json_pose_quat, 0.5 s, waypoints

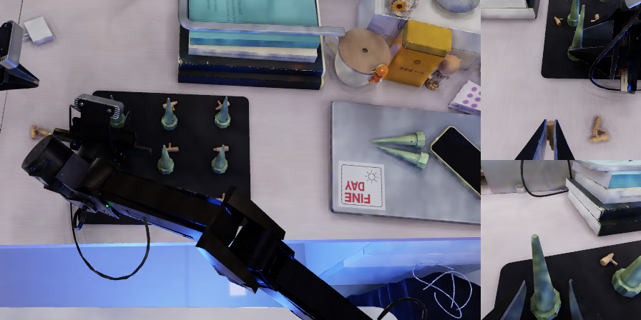R 418 134 35, 92 -22 -33, -22 -98 4, 40. L 456 279 75, 3 -77 -64, -100 -3 0, 7. Camera 1 4 849, 38 -11 -92, -1 -99 11
{"right": {"position": [0.418, 0.134, 0.035], "rotation": [0.080, 0.810, -0.078, 0.575], "gripper": 0.040}, "left": {"position": [0.456, 0.279, 0.075], "rotation": [0.295, 0.650, -0.630, 0.306], "gripper": 0.007}}

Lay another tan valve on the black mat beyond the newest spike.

{"right": {"position": [0.385, 0.127, 0.088], "rotation": [0.075, 0.848, -0.082, 0.519]}, "left": {"gripper": 0.000}}
